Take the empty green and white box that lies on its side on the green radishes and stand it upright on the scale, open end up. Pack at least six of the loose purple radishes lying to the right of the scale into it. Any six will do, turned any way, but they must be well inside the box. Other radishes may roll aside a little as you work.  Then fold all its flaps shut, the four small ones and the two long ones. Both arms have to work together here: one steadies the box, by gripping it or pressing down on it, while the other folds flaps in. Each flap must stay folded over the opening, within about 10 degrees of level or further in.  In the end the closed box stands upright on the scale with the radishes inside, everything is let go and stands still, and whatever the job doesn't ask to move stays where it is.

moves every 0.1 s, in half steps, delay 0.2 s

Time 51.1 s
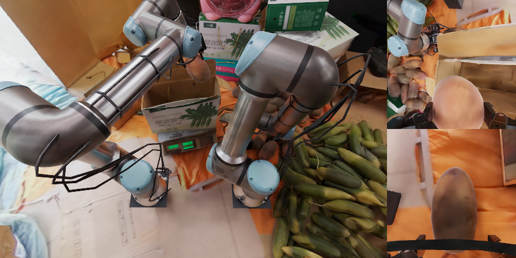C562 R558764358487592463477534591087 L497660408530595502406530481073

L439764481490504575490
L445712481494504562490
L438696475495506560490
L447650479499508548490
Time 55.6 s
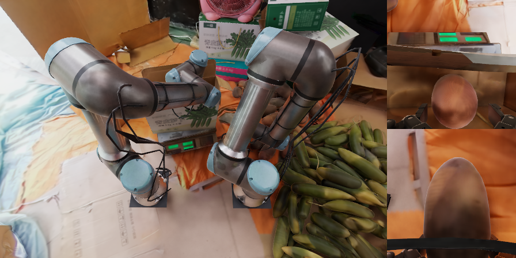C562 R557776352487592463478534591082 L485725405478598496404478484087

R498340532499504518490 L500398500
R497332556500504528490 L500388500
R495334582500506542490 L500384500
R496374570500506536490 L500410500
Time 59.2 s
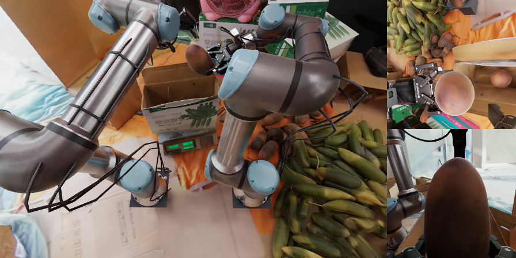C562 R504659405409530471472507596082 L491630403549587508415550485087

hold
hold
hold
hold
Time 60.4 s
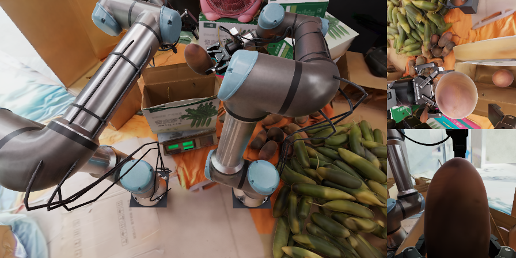C562 R503659405409531471472506596082 L492632404549587508415550486087

L520540503
L520542503
L522542501
L522542501
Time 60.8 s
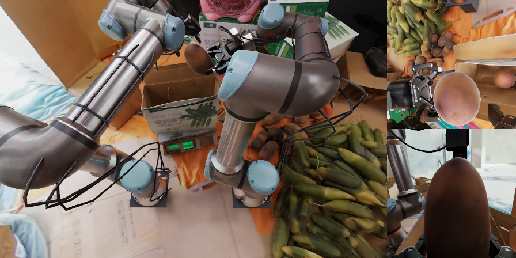C562 R504659405409531471472506596082 L495637404549587508415550486087

L522542501
L516532501500500500460
L510522501500500500460
L504512500500500500460
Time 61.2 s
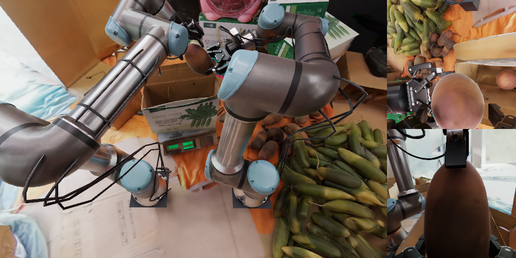C562 R504659405409530471472506596082 L497641405549587508415550486087

L502508500
R500498500 L500504498500500500460
L500504498500500500460
R500498500498500500514 L500502498500500500460
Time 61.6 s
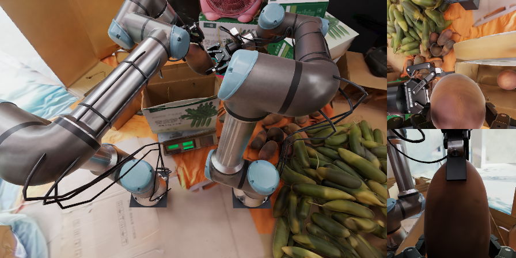C562 R504659405409531471472506596082 L498643405549587509415550486077

R502498500498500500505
R512492503498500500505 L500494498
R522486507500498500505 L500488498
R531480510500498500505 L500482498
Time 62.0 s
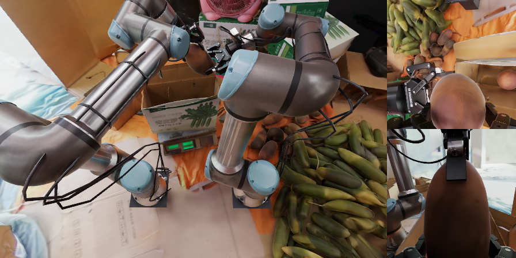C562 R504659405409530471472507596082 L498643405549586509415550486077

R537480512 L500474500
R539478512 L500472500
R567458520 L500452500
R594436531 L500432500
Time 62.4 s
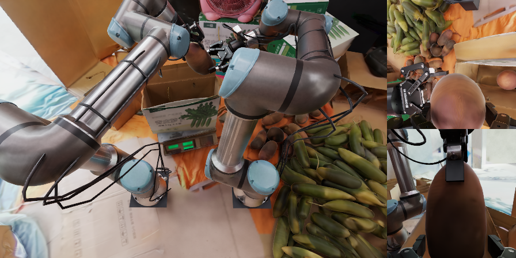C562 R507657406409530471472507596087 L498642405549587508414550486077

R606426534 L500424500
R610424536 L500420498
R590438527500500500485 L500434498
R569454520500500500485 L500446498
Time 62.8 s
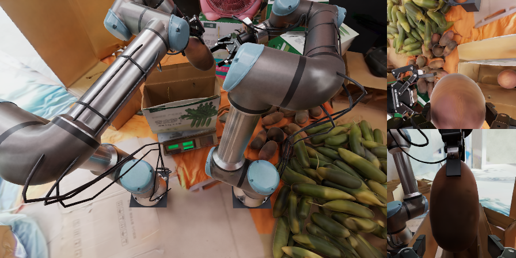C562 R516650409409530471471507596087 L498635405549587508414550486077

R545470513500500500485 L500464500
R527484508 L500478500
R514492505 L500486500
R508498502 L500492500
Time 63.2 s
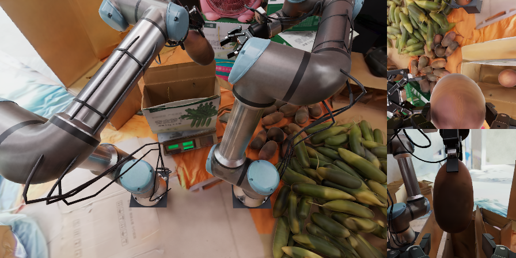C562 R525644412409530471472507596073 L498629405549587508414550486077

R504500502 L500494500
L500496500
hold
hold
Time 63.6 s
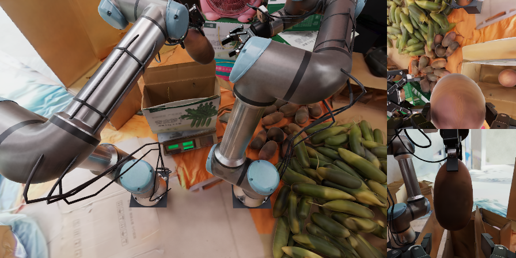C562 R526643412409530471472507596072 L498628405549587508414550486077

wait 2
R502504500
R506516506502498496500
R515536511502496492500
R525560521503494486500
R538588530503492480500
R550614539505490474500
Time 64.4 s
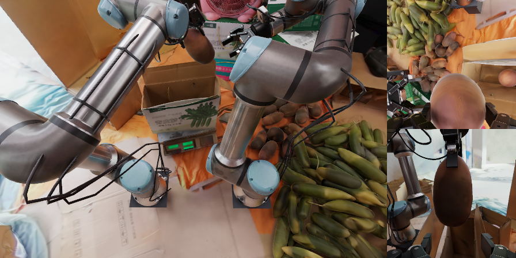C562 R528645413410532470471507595072 L498627405549587509415550486077

R561638551504488468500
R574662560506488462500
R584680571507488455500
R595698581509490449500
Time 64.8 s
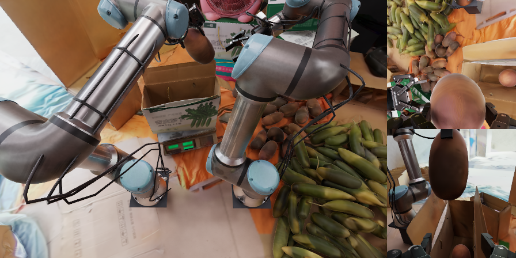C562 R533657417415541468468508594072 L498627405549587509415550486077

R603710590511492445500
R612718600511494441500
R587668579509496453500
R593670585509498451500
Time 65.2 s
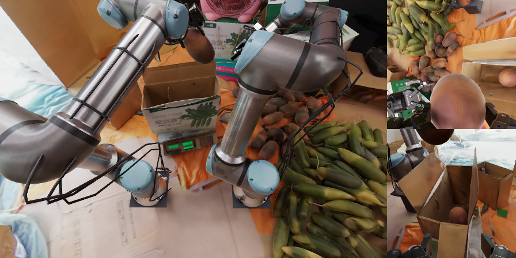C562 R545680427427559466465511593072 L498627405549587509415550486077

R597674591511502449500
R610688604515504443500
R619696613519508439500
R623696619520512437500
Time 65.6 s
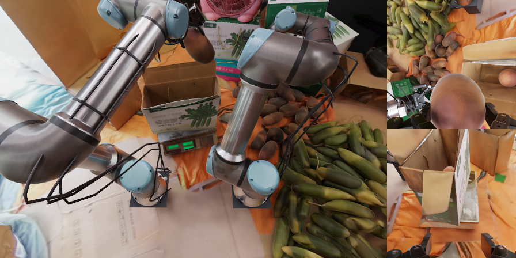C562 R557702438441574468467514593072 L498627405549587509415550486077

R623688619522514437500
R621674617523518439500
R615660612523520441500
R606642606523520447500
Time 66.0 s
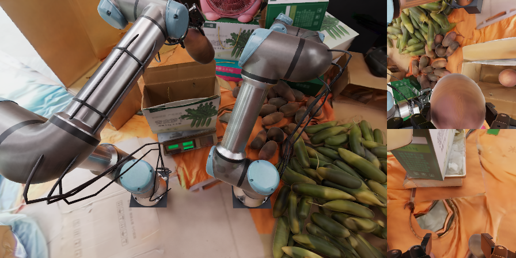C562 R571725452462589477475514596072 L498627405549587509415550486077

R598624597523522451500
R587606585524520457500
R576588574522520461500
R562572561520516467500
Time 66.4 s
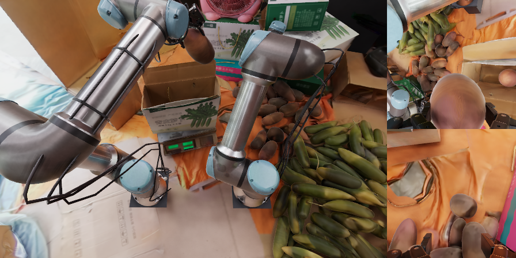C562 R585743465482598488485509598072 L498627405549587509415550486077

R549556545515514475500
R532540532511510481500
R519526519507506490500
R509516510504504494500
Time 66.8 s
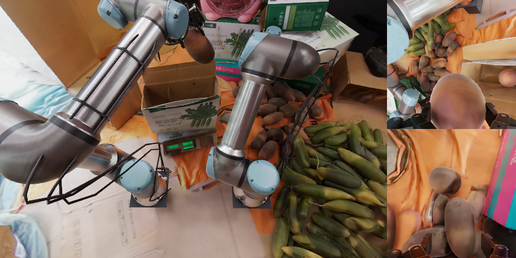C562 R593752473496600497493502600072 L498627405549587509415550486077

R502510504
R500506500
R498504500
hold
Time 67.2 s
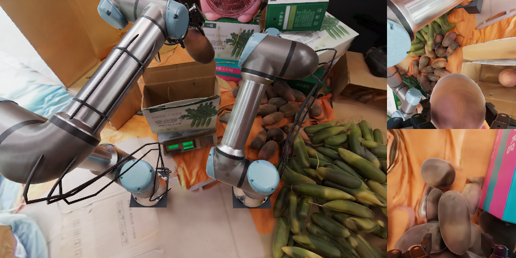C562 R596755475500600500495500600072 L498627405549587509415550486077

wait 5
L492520502498498504490
L468572506495496518490
L432644510492494539490
L388716508488494563490
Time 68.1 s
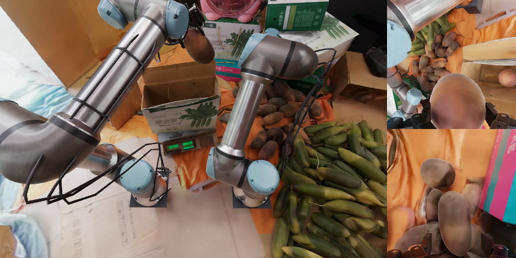C562 R595755475500600500496500600072 L498628405549587509414550486077

L400690506489494555490
L366720496486498569490
L341730483486500577490
L367682484488502563490
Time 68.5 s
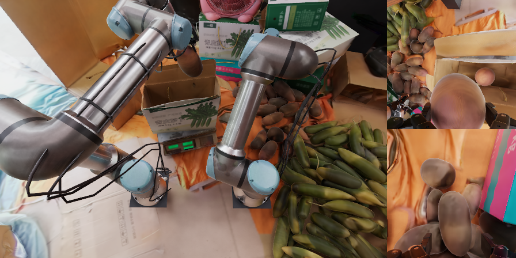C562 R595755475500600500496500600072 L488648406531595506407532482077

L352682474488504567490
L358658470488506563490
L376628471489506555490
L411590477492506539490
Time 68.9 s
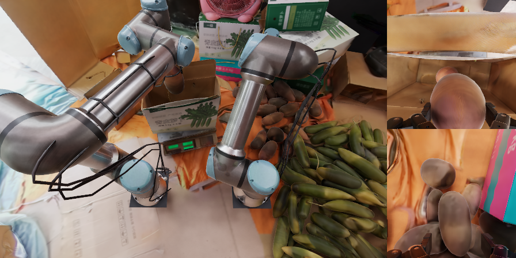C562 R595755475500600500496500600072 L471672404503600501402503481077

L443554485495504524490
L469528492497502512490
L484514495498502506490
L492508498
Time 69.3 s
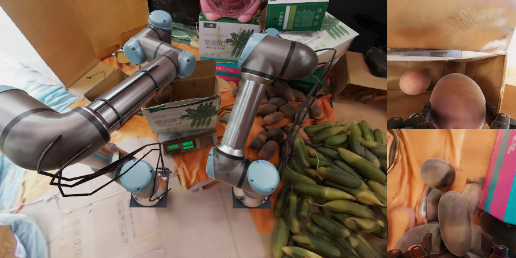C562 R595755475500600500496500600072 L459684402485599498403485483077

L496504498
hold
hold
hold
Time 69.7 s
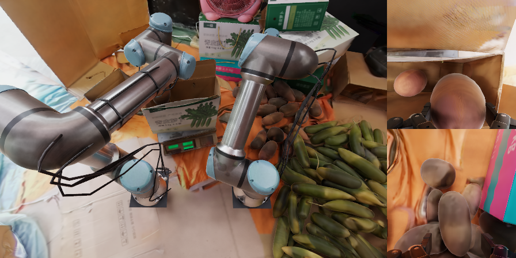C562 R595755475500600500496500600072 L458685401484599497403483484077

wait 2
R500510500 L502510500
R500520500 L502522500
R500530500 L502532500
R500540498 L502538502
R500544498 L500542502
R500546498 L500544500
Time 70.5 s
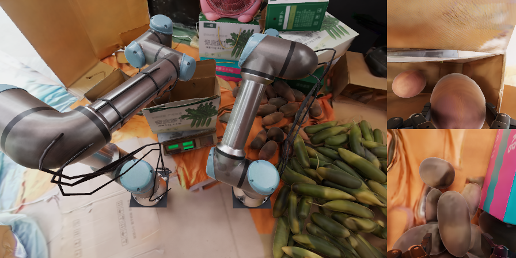C562 R595756475500600500496500600072 L458688401483599497403483484077

R498548496 L500546500
R498548496 L500546500
R498548496 L500546500
R498548496 L500546500
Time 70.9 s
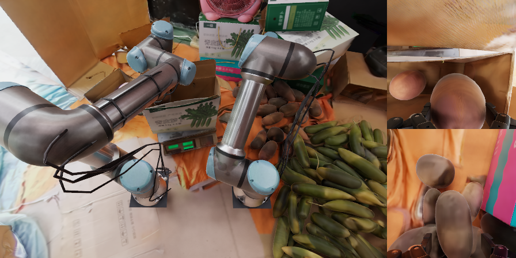C562 R595761475500600500496500600072 L458693401483599497403483484077

R498548496 L500546500
R498548496 L500544500
R498538496 L500544500
R498528498 L500544500
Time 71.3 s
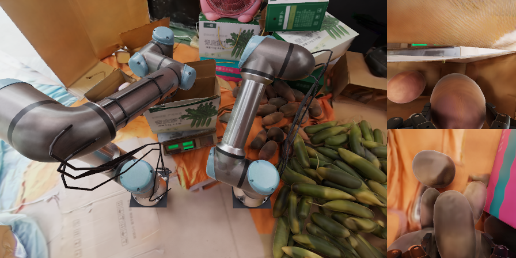C562 R595766475500600500496500600072 L458698401483599497403483484077

R498518498 L500546500
R498510498 L500546500
R498506498 L500546502
R500504498 L502546502
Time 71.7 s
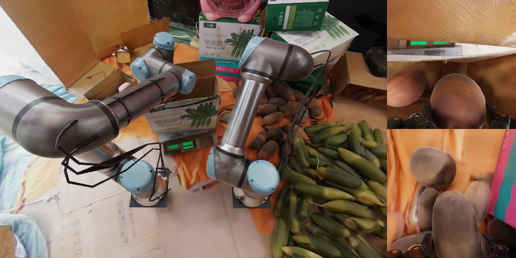C562 R595770475500600500496500600072 L458704401483599497403483484077

L502546502
L500546500
L500546500
L500546500
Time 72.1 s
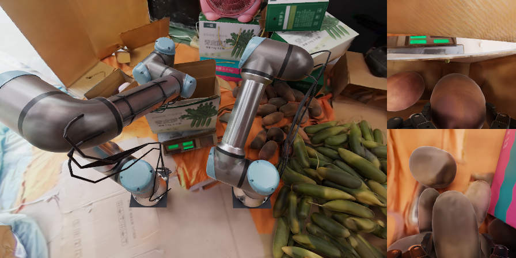C562 R595770475500600500496500600072 L458709401483599497403483484077

L500544500
L500544500
L500544500
L500546500
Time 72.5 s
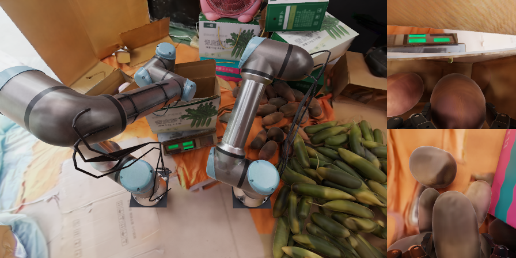C562 R595770475500600500496500600072 L458715401483599497403483484077

L500546500
L500546500
L500546500
L500546500
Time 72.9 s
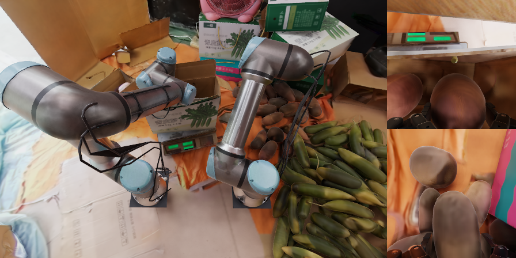C562 R595771475500600500496500600072 L458720401483599497403483484077

R500500500500500500495 L500534500
R500500500500500500495 L500524500
R500500500500500500495 L502514500
L502506500
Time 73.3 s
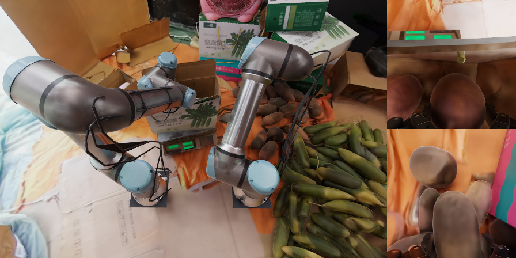C562 R595771475500600500496500600072 L458725401483599497403483484077

hold
hold
hold
hold
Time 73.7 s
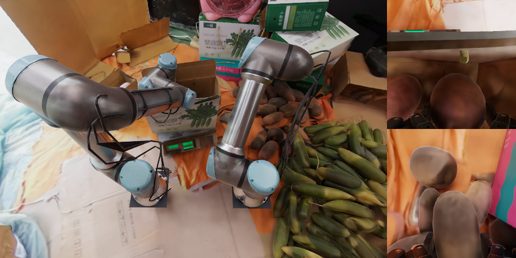C562 R595771475500600500496500600067 L458726401483599497403483484077

hold
R500500500
hold
R500496500500500500460 L498500500500500500514
R500494500500500500460 L500498502500500500511
R500490500500500500460 L500498502500500500511
R500488502 L500496502500500500511
R500460502500500500460 L500480500500500500511
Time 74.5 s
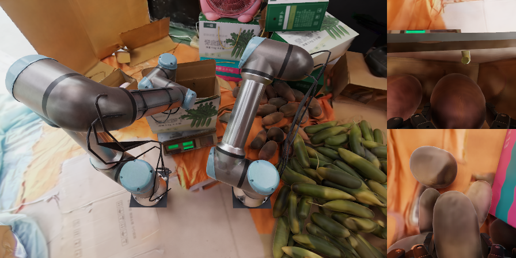C562 R595771475500600500496500600064 L458726401483599497403483484077

R500434502500500500460 L500466500
R496392498500500502460 L500442502
R492358492 L500424502
R470344472499500512490 L500410502
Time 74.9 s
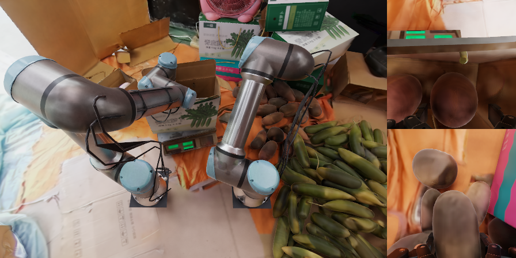C562 R595767475500600499496501600061 L458725401483599497403483484087

R451342449495498520490 L500402502
R432350426492498529490 L500396500
R415360409490498537490 L500394500
R432396426492498529490 L500418500
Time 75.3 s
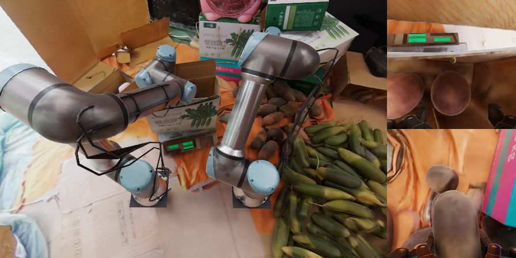C562 R592750472496600498495501600061 L458715401483599497403483484087

R425400420492498533490 L500418500
R421400414492500533490 L502416500
R412392405490500537490 L506408502502500496500
R404384397488500541490 L510400501502500494500
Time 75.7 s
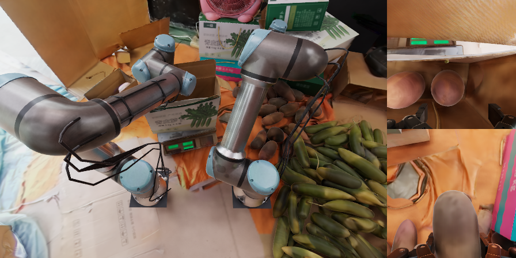C562 R583736462482598494494505600061 L458704401483599497403483484087

R425410420492500533490 L510422501502500494500
R421408416492498533490 L514420501502500492500
R419404414492498535490 L516418501501500490500
R410394405490498537490 L524408503503500484500
